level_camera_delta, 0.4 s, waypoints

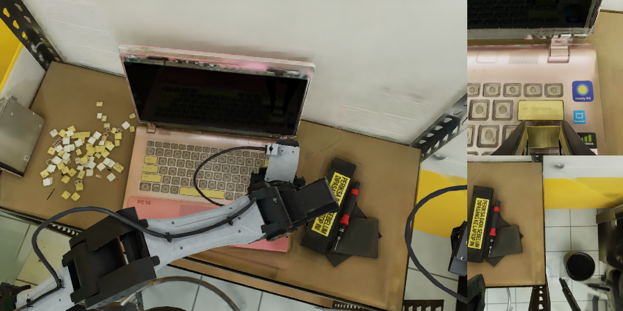R 349 584 71, 14 88 45, 97 -2 -25, 98. L 83 851 250, 4 74 68, 100 3 -9, 24. Camera 895, 0 95 32, 100 0 0

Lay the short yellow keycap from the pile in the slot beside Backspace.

R500500500500500500501 L500503499500500500496
